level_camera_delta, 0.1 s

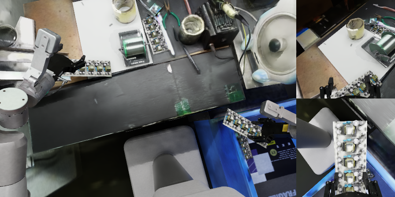R 397 725 -13, -42 91 -2, 43 22 88, 52. L -250 578 231, 22 61 76, 89 20 -42, 70. Camera 773, 0 99 15, 100 0 0

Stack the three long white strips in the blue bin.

R533510482498509499459 L499504501493509506500
